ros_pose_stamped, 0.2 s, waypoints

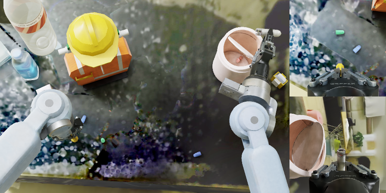R 598 -428 216, 84 -50 -20, 14 -16 98, 20. L 452 184 42, -1 0 -100, 26 -97 0, 5. Camera 160 19 1231, 30 -6 -95, -19 -98 0
right_pose: {position: {x: 0.5982, y: -0.4280, z: 0.2157}, orientation: {x: 0.686, y: 0.362, z: 0.331, w: 0.538}}
right_gripper: {position: 0.0199}
left_pose: {position: {x: 0.4523, y: 0.1843, z: 0.0419}, orientation: {x: 0.992, y: 0.129, z: -0.005, w: 0.001}}
left_gripper: {position: 0.0047}

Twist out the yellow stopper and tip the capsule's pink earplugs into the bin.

right_pose: {position: {x: 0.5991, y: -0.4277, z: 0.2085}, orientation: {x: 0.633, y: 0.432, z: 0.273, w: 0.582}}
right_gripper: {position: 0.0000}
left_pose: {position: {x: 0.4524, y: 0.1839, z: 0.0412}, orientation: {x: 0.992, y: 0.130, z: -0.006, w: 0.002}}
left_gripper: {position: 0.0217}
